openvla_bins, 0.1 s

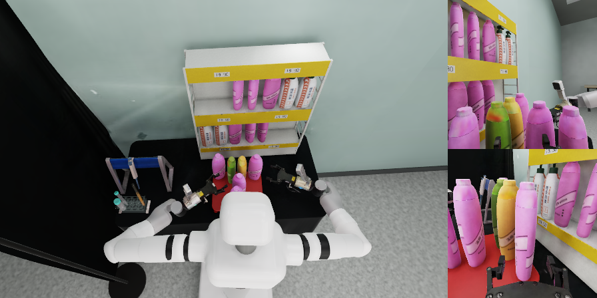R 256 129 1337, -91 -30 28, 40 -77 50, 69. L -14 162 1243, 82 -55 14, 54 69 -48, 69. Camera 1364, -3 -56 -83

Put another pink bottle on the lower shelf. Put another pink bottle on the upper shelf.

128 128 128 128 128 128 254 128 141 130 126 128 133 255
